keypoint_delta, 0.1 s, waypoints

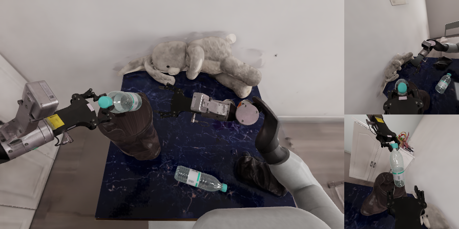R -36 464 341, -96 9 28, 20 -50 84, 71. L -173 378 266, 60 38 71, 58 40 -71, 30. Camera 823, 0 85 53, 100 0 0

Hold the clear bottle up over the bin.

R464493487505517491489500483 L500500500483487521517510479
